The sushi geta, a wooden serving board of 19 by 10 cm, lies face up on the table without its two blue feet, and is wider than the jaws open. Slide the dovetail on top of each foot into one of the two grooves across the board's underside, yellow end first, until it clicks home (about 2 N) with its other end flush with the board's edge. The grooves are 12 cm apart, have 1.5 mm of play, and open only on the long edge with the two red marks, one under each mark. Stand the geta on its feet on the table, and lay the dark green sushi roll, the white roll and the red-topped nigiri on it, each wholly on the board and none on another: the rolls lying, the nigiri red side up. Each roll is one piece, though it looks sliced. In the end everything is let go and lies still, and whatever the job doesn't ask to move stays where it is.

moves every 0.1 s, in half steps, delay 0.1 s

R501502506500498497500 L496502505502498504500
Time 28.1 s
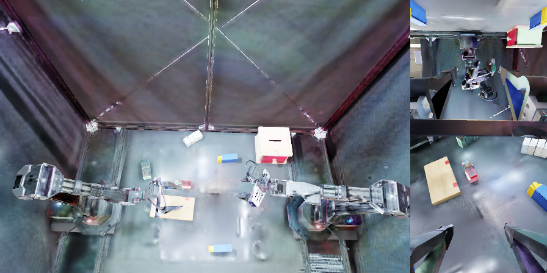C563 R538767325430568523456484412063 L483767314596526505495500600063

R500504510 L493502512505498509500
R499504517498498496500 L484504523508494519500
R496502517498498496500 L481502533512492527500
R495502529498496493500 L481502543511492534500
R490500538498494490500 L481502546507492536500
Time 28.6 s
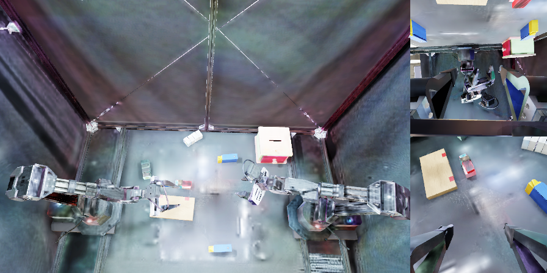C563 R539770328434572520460488409063 L479771317590544509494492599063

R490500548498494490500 L481504546504494539500
R491504547496494489500 L482504545504496539500
R490504548497492488500 L483502540499498540500
R488504550497492488500 L483504537492498539500
R489502552497490488500 L487504536486498537500
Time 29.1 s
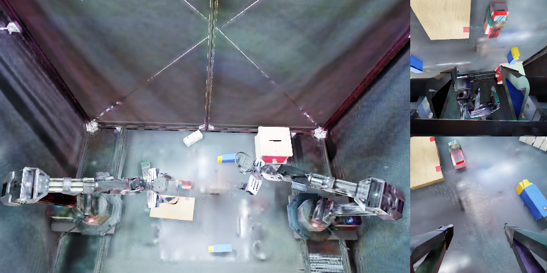C563 R539775338443580515466493406063 L473776326570571512496487599063

R490504551498490486500 L487506533486500537500
R489504552498490486500 L487506533481500536500
R490504551498490486500 L488506531480502535500
R490504554498490486500 L488506531475504534500
R492504555501488486500 L490506528474504533500
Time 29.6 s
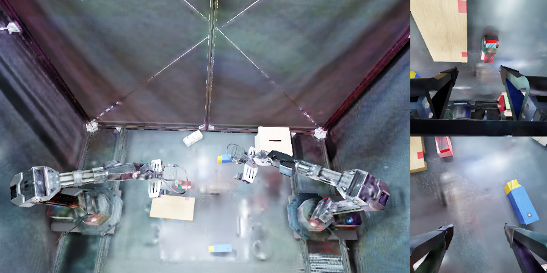C563 R538779349453588509474496404063 L468780332544590499501501600063

R490504554501488486500 L489504527473504530500
R490504554501488486500 L490502525470506527500
R490504554501488486500 L491504524467506525500
R492504555501488486500 L491502524467506522500
R490504551500488487500 L492502522464508520500
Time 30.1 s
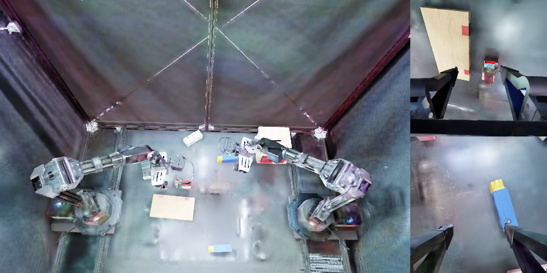C563 R537784360466594505483499401063 L463785336520595475503525597063

R490504548502490488500 L492502519462508518500
R490504548502490488500 L492502519462508516500
R488502547502490488500 L493502518462508513500
R491498537502492491500 L492500517460508509500
R492492529502496494500 L493500515458508507500
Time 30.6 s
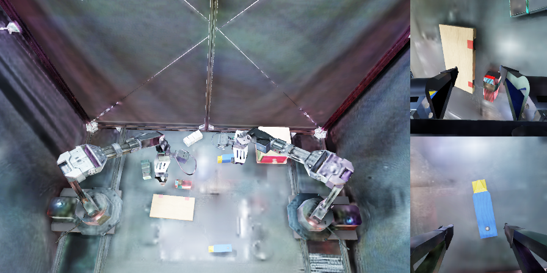C563 R536789369477597502492500400063 L460788339503585447504553585063

R491488521503496497500 L493498515458508507500
R491488521 L496500512458508505500
R492484517 L494500511459508503500
R491480511 L492500507459508500500
R492480507 L495502493467508499500
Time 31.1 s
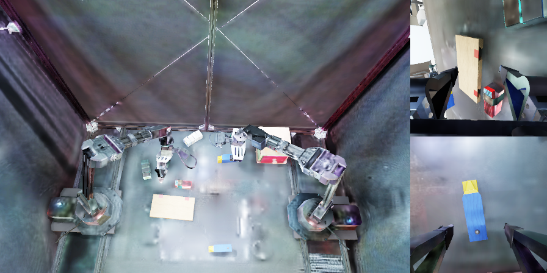C563 R536791372480598502494501400063 L457792341493563422503578563063

R493480505 L496506479473506499500
R495480503 L501504470485502496500
R493478505 L502500468494502495500
R495482503 L501498467
R496482505 L503496471
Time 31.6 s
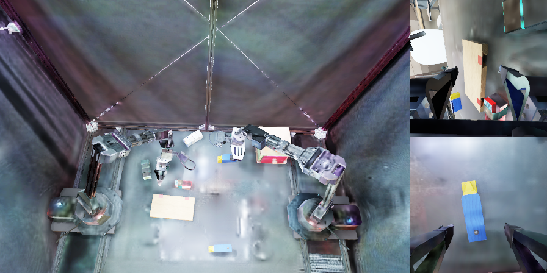C563 R535790373479598502494501400063 L456796336491553416503585553063

R497486503 L503494477
R499490502 L504490483
R500496500 L504488483
L504488483
L505486481499500494500
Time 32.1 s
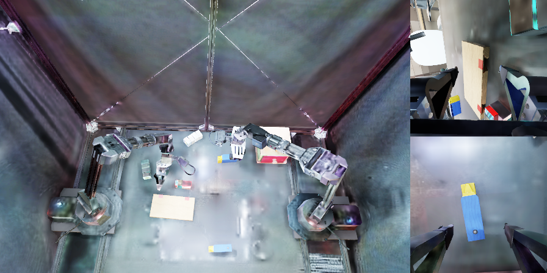C563 R535788373478598503493501400063 L455798332490553416503585553063

L504484485499500494500
L505482491501500493500
L507480495501502493500
L507480498501502493500
L505480497501502493500
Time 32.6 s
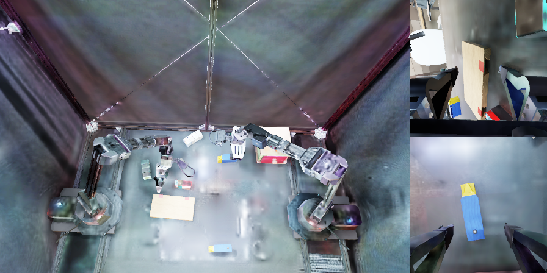C563 R535788373478597503493501400063 L455799331490552415502585552063

L507480498501502493500
L504484498
L504490498
L501494498
hold
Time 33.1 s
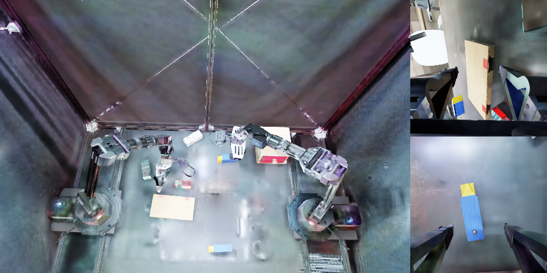C563 R535788373478597503493501400063 L456797330491553416505585553063

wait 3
L500504497
L498508496
L498510493
L499512492
L499514492
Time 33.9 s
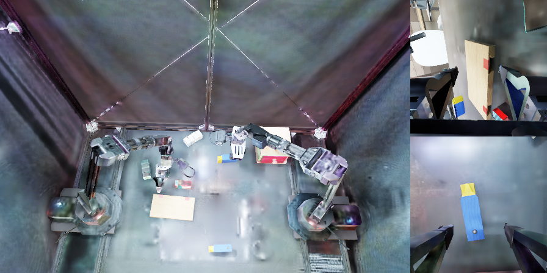C563 R535788373478597503493501400063 L456797329491553416506585553063

L500514490499498502500
L499516492
L498518490
L496520489496500502500
L496520489
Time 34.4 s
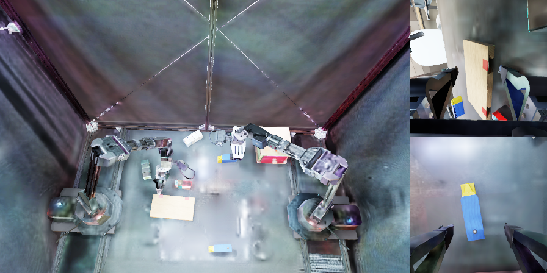C563 R535788373478597503493501400063 L456799328492553416506585553063

L496520489
L496520489
L500500500500500500500
L500500500
hold
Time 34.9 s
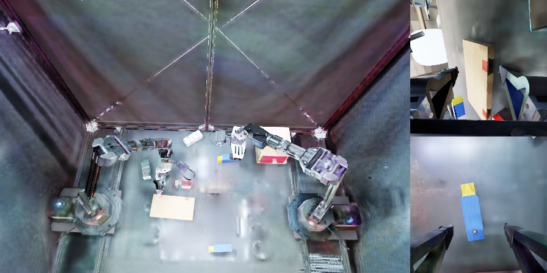C563 R535788373478597503493501400063 L456800327493552415507585552062

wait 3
R498504499499496494500 L496504499495500503500
R496508499499494492500 L494506498492500507500
R491518495501488483500 L495506491491500505500
R482530491502482476500 L497506488492498504500
R479538488498482473500 L498506480492498504500
R480542489498482473500 L496506476492500504500
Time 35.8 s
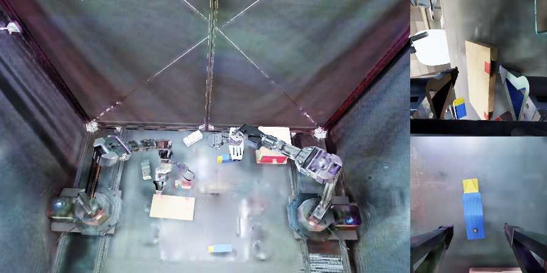C563 R535792371491600501503501400063 L455799325492549413505587549062

R485544496499488482500 L496506473493500502500
R488546498502494488500 L497506472493500502500
R490544502 L496506476493500502500
R493544502 L496506479
R494536501 L497506485
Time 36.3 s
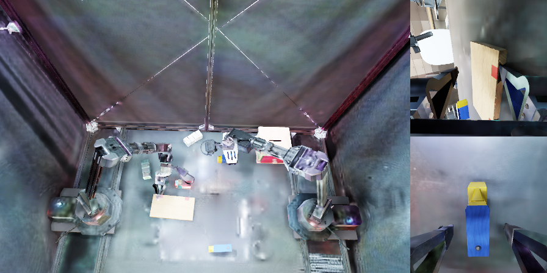C563 R533800371499600501508501400063 L455799320492545411505589545062

R498530496 L497506488
R499524494500500497487 L498508490499500502487
R499516494498500499487 L498508493499500502487
R499514494497500497481 L498506496499500502478
R499512494500500497487 L498504496497500500484
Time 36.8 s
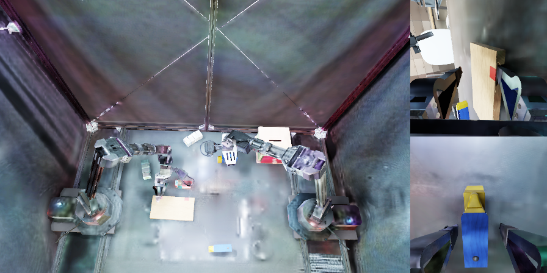C563 R533802371498600501508502400045 L455800319492545411504589545043

R501510496500500497475 L498504496497500500476
R498510496500500497481 L498504496499500502483
R501510496498500499478 L497504497497500503472
R500506497498500499485 L498502499499500502479
R500500497498500499486 L500502500499500502492
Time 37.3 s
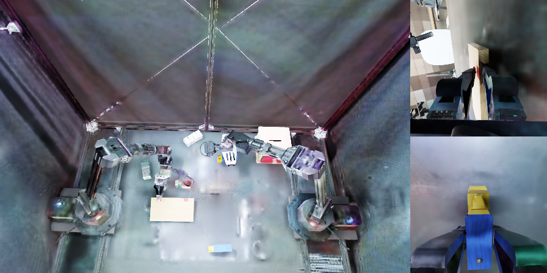C563 R533803371499600501508502400023 L455800319491545411504589544006

R498494496498498499486 L499502502499500502494
R483476483498492499490 L499500502500500500494
R467462471500486500490 L499500502500500500494
R444460458502476501490 L499496502
R431462452502472504490 L499494502
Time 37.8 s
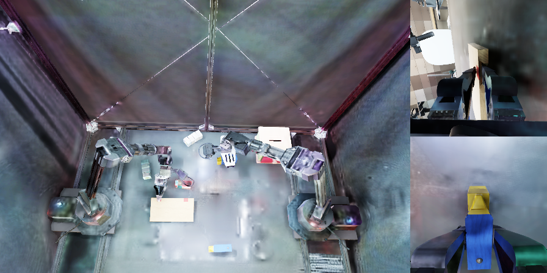C563 R530800366501600500514499401023 L455800318491544411504590544006

R428464450502472504490 L499490502
R451478468500482503490 L502490501
R452486467502482501490 L500482503
R445486463502478501490 L502472501
R437486457502476504490 L503466503
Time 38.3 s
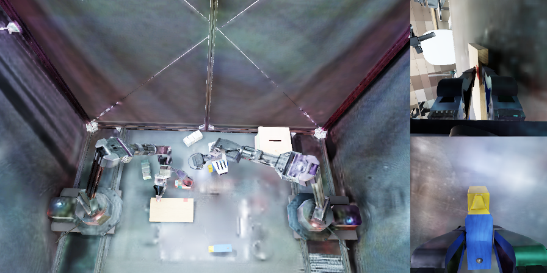C563 R519797357501600500530500405023 L454799318491543410503590543006

R441488455502478504490 L503446505497496497494
R451486466500482503490 L504430508491492495494
R470488483500466503490 L502416517485486493494
R484488497500452503490 L500414523481482492494
R489490504502454504490 L497424523482482493494
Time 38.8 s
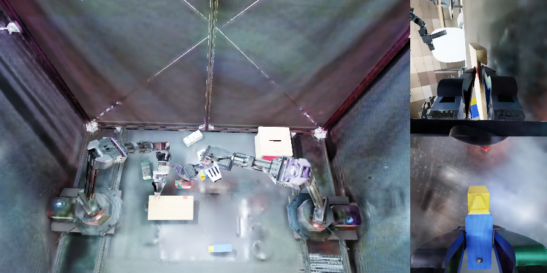C563 R511796349501600500553499415023 L454786319495536407502593536006

R490490502500454503490 L494436521485484493494
R492490504500452503490 L491448518487486494494
R492490504500456503490 L492454517489488494494
R492490504502464504490 L490462515491488495494
R492490501502472504490 L493468512493490497494
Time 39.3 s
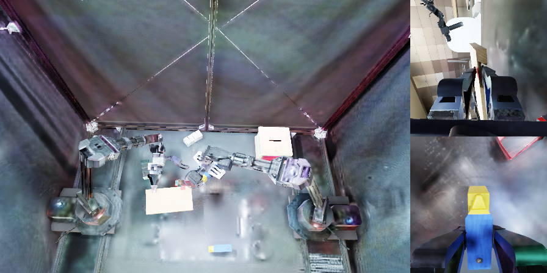C563 R511796350501600500579499438023 L452777323504526404502596526006

R492490501502478504490 L494472511494492498494
R493490499500468503490 L495474509495494496494
R494490501500456503490 L495476509495494496494
R496490502502450501490 L494476511495492496494
R494490501500450503490 L494476511495492496494
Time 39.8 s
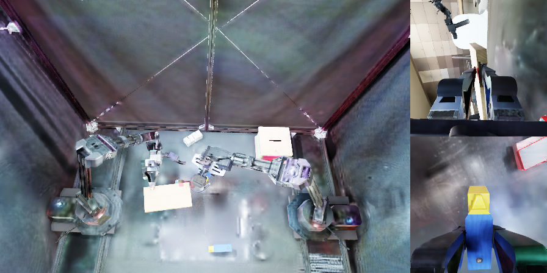C563 R511796350501600500593499463023 L451773324507522403502597522006

R494490501500432503490 L495480509498494496494
R496490499500412503490 L498486506
R496490499500412503490 L499490504
R497490497500420503490 L500490503
R498490496500454500490 L500490503
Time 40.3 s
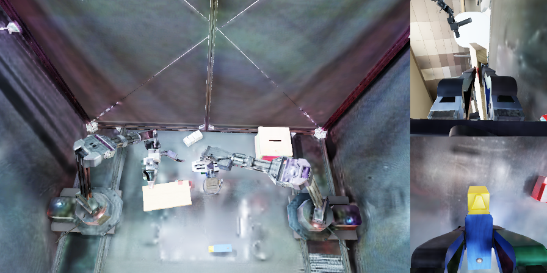C563 R511796350501600500597499524023 L450772325508521403502598521006

R500488497502482501490 L500490503
R498488499 L500494503
R496488499 L500496503
R498488499
R498488499
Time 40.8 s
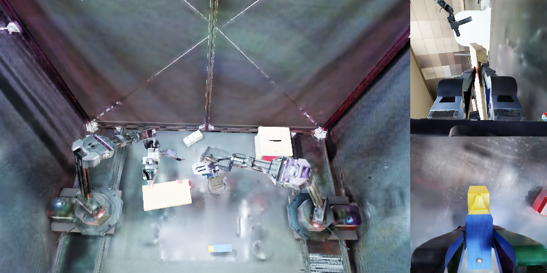C563 R511796350501600500595499531023 L450771325510521403503598521006

R498488499
R500490500
R499492502
R499496502
hold
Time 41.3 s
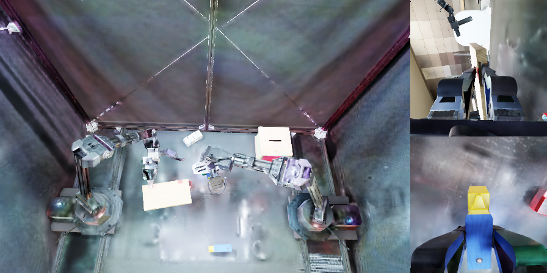C563 R510795350500600500595500532023 L450771325510521403503598521006

hold
R500504500
R500508500
R501520498
R501530498
R503540497
R501546496
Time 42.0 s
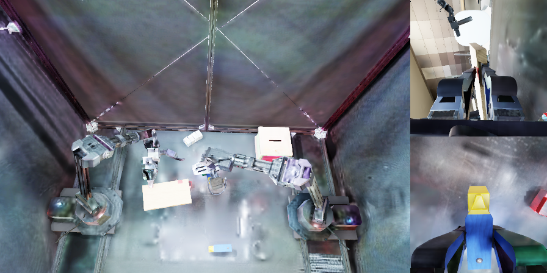C563 R510797350498600501595501532023 L450771325510521403503598521006

R501544496497500497490
R504540495
R505530497
R505524497
R505522497
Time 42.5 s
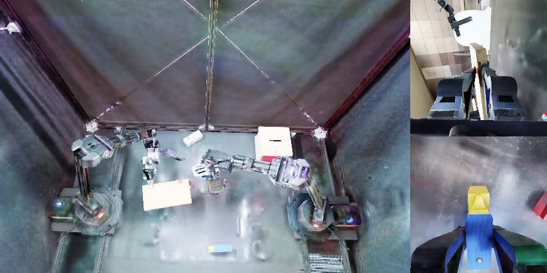C563 R510801350498600501595502532023 L450771325510521403503598521006

R507522498
R504514498497500497526
R501510498498500499526
R502496501500500500519
R502484501
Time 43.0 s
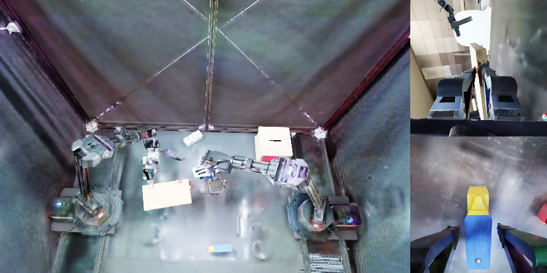C563 R510803349499600500595501532047 L450771325510521403503598521006

R499464502503504503500
R496444505505506507500
R491438505510514516500
R487440507517520524500
R486452504520524529500
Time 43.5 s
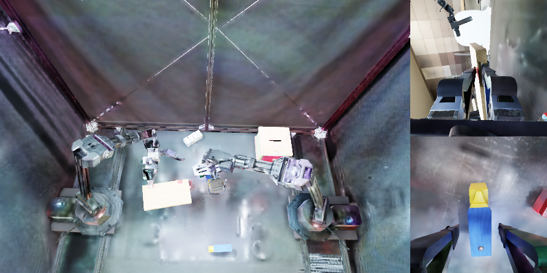C563 R510797350494600504597504525048 L450771325510521403503598521006

R485458503521524532500
R483464505521524532500
R483464505522524533500
R483466505522524533500
R482466503521524535500
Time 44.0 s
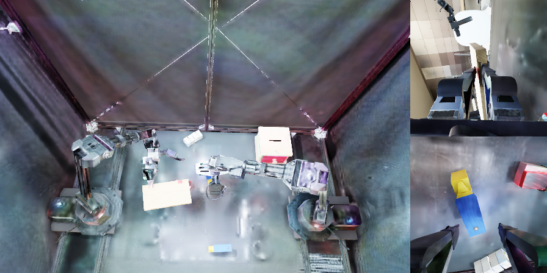C563 R507791351475594522597524507048 L450771325510521403503598521006

R481466505521522535505
R481466505521522535505
R481466505522520536507
R481466505522518536505
R481468505522516536500 L501500506500496500494
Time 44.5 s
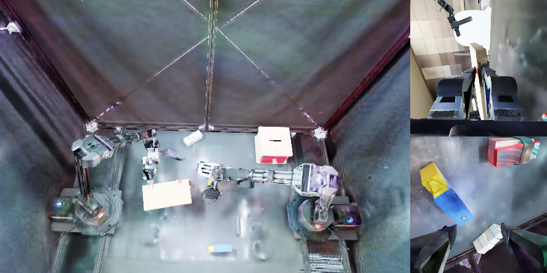C563 R504787352459581542587548493056 L450771325510521403503598521006

R479468507520516536500 L499498507
R476468504520514536500 L496500515500492500494
R478468505522514536500 L496500517501488498494
R479468504522514536500 L494498523500486497494
R479472504522514533500 L493498528500484497494
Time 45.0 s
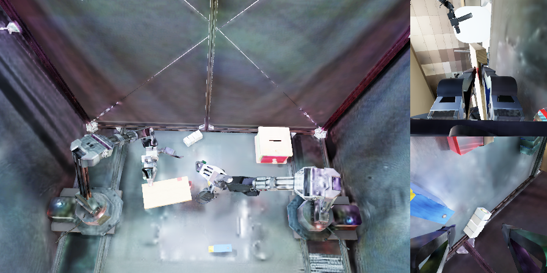C563 R500781354447561559568572487056 L449770328516521403502598521006

R479478507522514533500 L495498532501482496494
R481482505521514535500 L494498536503480497494
R481482505521514535500 L497498539503480497494
R479480504520514536500 L499498543501480496494
R481482505517514537500 L505498545501480496494
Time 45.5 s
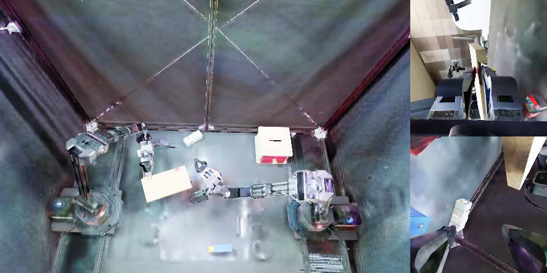C563 R497778356443537573544589489056 L448770335530520407500598521006

R479478504518514538500 L510498549503482497494
R478474505517516539500 L517500549503484497494
R475468506516516544500 L522502546501486498494
R475468506515514542500 L529504544500488500494
R475468506513512541500 L533504542501488498494
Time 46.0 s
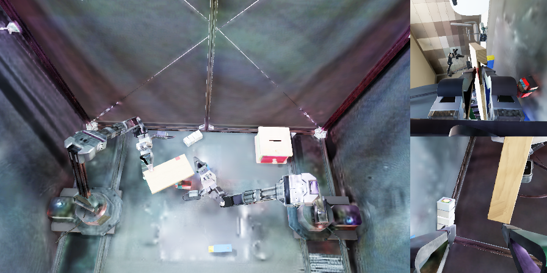C563 R494775358446513583517598495056 L451769344540520411499598522006

R479472504511510532500 L538504533501492498494
R483476502508506525500 L541504525
R486480499505502517500 L545504521
R488484496504500511500 L550504514
R488484496501498508500 L551504513
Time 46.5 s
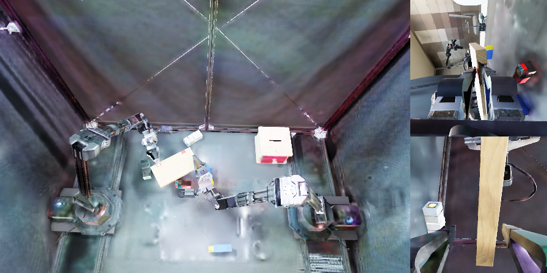C563 R492773359450502587504600499056 L458769349544520412498598522006

R489484494501498508500 L550504514
R491486495502498507500 L548502513
R490486497502498507500 L547502515
R493488497 L548502513
R496494499 L546504513
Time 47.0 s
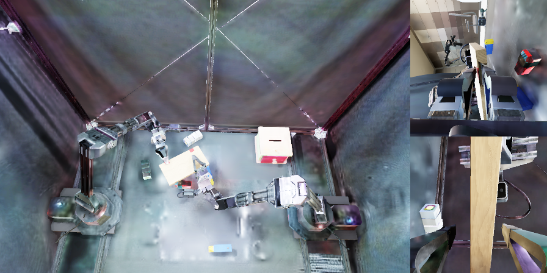C563 R491772359449501586501600500056 L467769351544520412498598522006

R498496499 L534502509
L529502508
L529502508
L529502508
L528502507
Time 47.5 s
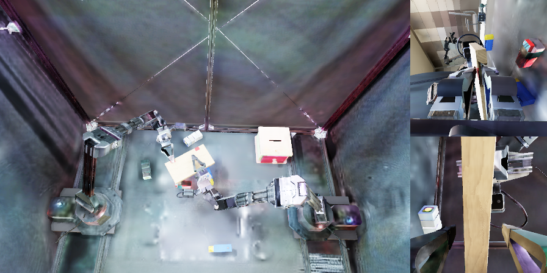C563 R491771359449500586501600500056 L472769353544520412498598522006

L526502506
L523502506
L522502505
L522500505
L520500503
